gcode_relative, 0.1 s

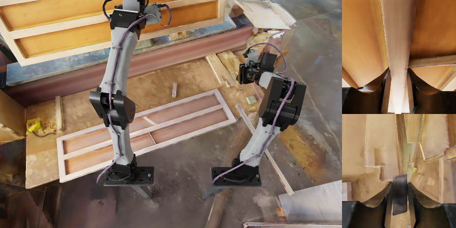R 498 -311 79, 76 25 -61, 30 -96 -2, 23. L 517 248 412, 85 30 -44, -42 -14 -90, 24. Camera -157 48 856, 48 0 -88, 1 -100 0

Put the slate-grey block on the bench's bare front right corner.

T1 G91 G1 X-4.6 Y-11.0 Z-7.4 A-0.1 B0.0 C-0.5 S0.0
T2 G91 G1 X0.0 Y0.0 Z0.0 A0.0 B0.0 C0.0 S0.0
